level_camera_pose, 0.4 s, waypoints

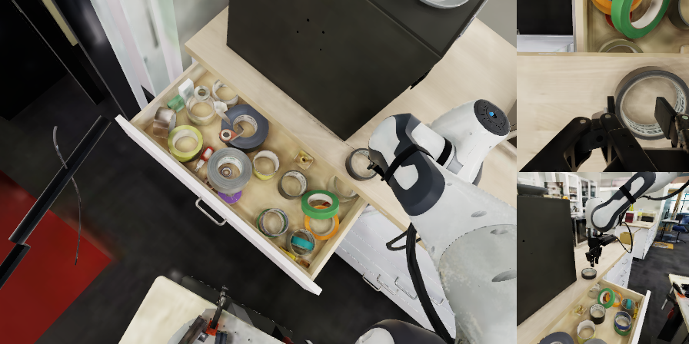R 429 736 205, -1 100 0, -77 -1 64, 41. Camera 811, 14 96 25, 99 -15 0
R607684301499600500423499564041

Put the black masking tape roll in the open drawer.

R612685304500600500423500564041
